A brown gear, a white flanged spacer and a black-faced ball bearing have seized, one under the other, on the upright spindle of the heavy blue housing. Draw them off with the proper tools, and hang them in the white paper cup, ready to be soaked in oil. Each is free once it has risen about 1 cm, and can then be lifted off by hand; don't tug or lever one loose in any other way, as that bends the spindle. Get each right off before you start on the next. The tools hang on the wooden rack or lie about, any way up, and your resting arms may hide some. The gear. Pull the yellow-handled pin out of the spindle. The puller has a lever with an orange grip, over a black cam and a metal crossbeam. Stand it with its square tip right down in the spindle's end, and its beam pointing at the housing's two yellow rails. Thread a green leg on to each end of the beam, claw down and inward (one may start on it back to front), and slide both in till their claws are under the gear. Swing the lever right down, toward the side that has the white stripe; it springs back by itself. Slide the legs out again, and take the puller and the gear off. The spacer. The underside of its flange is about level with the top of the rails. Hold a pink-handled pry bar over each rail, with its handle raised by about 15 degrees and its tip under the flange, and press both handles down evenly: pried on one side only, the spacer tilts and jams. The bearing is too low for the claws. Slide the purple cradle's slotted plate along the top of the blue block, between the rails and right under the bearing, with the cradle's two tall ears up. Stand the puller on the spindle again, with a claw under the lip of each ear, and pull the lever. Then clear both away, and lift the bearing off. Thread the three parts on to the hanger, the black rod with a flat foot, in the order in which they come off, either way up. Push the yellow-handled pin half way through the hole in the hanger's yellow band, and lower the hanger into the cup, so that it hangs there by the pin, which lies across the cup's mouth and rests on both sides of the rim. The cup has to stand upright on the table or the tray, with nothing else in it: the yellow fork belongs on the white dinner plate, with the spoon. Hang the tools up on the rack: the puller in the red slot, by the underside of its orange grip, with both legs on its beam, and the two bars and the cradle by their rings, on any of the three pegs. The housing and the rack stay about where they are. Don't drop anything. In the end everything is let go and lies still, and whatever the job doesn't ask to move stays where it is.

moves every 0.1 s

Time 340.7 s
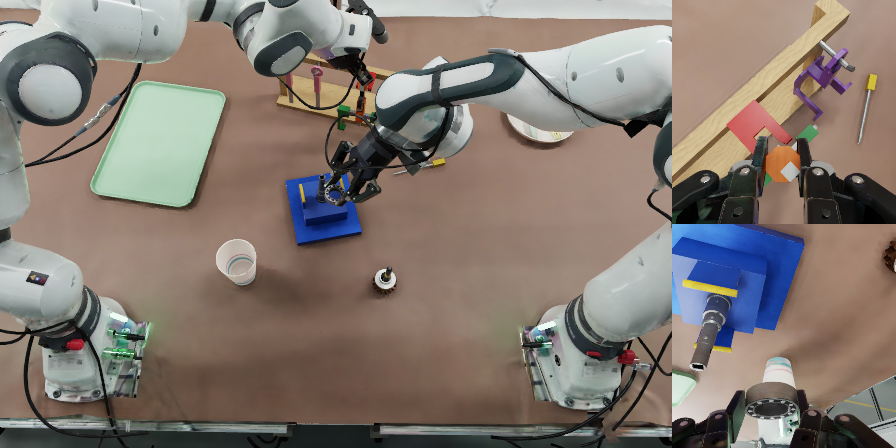C564 R504727373441573465551500414044e613606335 L522713447544586527550502414022e398627368

R573519429503470496490
R570517433503471497490
R567516436504472497490
R560514445504476497490
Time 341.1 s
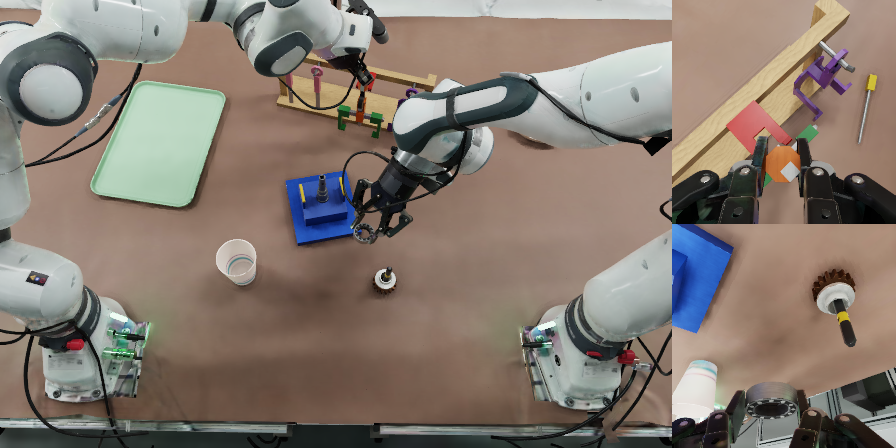C564 R519732353454573449575501433044e616604328 L522714447544586527550502414022e398627368

R554513452504479497490
R543517465504485496490
R534521476504490497490
R525525486503494497490
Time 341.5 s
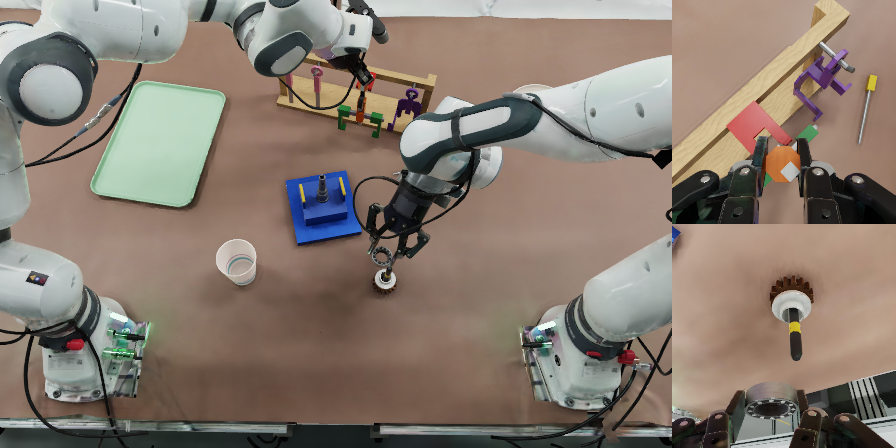C564 R527736343462573444583501445044e617603325 L522713447544586527550502414022e398627368

R519528493503497497490
R514523496503498497490
R510518497502499497490
R508513497502499498490
